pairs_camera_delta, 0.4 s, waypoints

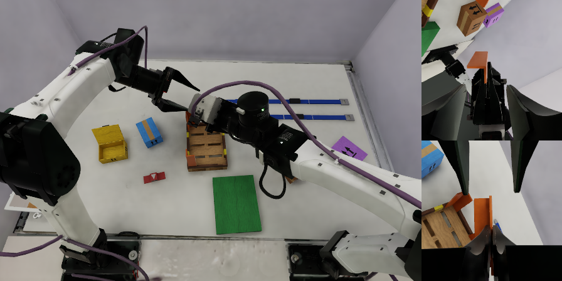R 2 -87 598, -68 -43 59, 38 -90 -22, 3. L -56 -113 593, 83 23 51, 38 -90 -21, 51. Camera 706, -1 -45 -89

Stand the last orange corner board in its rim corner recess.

R: position x=+0 y=+2 z=+1 rotation rx=-0.4 ry=+0.1 rz=-0.2 grip=-3 | L: position x=+14 y=+2 z=+11 rotation rx=+1.0 ry=-1.8 rz=-0.8 grip=-1
